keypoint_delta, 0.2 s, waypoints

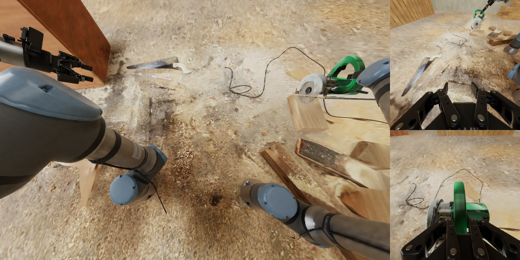R 703 442 416, 3 80 60, 100 0 -4, 31. L -472 409 425, 67 71 24, 33 0 -94, 65. Camera 765, -2 93 35, 100 2 0

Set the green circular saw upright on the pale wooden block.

R498506484530500499470500502 L500500500502500496498500504
